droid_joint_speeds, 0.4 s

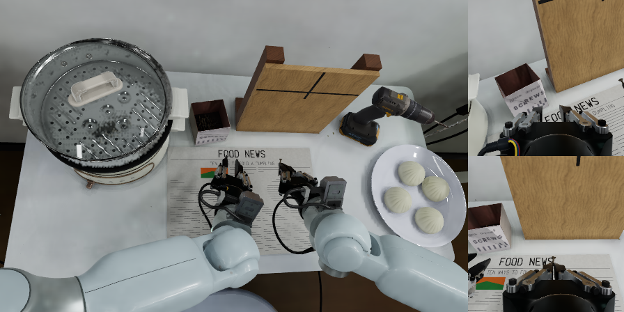R joints -24 53 -40 104 88 -13 62, 543 -82 116, 71 7 -70, 1 -100 -9, 6. L joints 0 -55 75 -100 -82 4 -57, 558 45 113, 80 -15 -58, -30 -94 -17, 29. Camera 304 196 864, 33 -20 -92, -7 -98 18

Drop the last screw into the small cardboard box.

[0.16, 0.17, -0.04, -0.16, -0.04, -0.15, -0.14, 1.00, 0.12, 0.05, 0.09, 0.02, 0.25, -0.11, 0.24, 0.68]
